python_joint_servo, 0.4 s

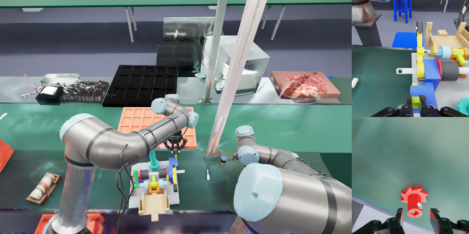R joints 77 -81 124 -111 -116 -229, 353 -375 55, -42 -35 -84, 65 -76 0, 46. L joints 59 -55 78 -78 -115 -31, 474 40 99, -67 -9 -73, -14 99 0, 14. Camera -59 10 974, 68 4 -73, 5 -100 0
right.servo_j([1.335, -1.419, 2.161, -1.943, -2.028, -3.995])
right.gripper.move(0.046)
left.servo_j([1.031, -0.958, 1.369, -1.354, -2.015, -0.536])
left.gripper.move(0.014)

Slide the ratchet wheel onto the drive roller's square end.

right.servo_j([1.326, -1.406, 2.194, -2.002, -2.029, -4.006])
left.gripper.move(0.000)
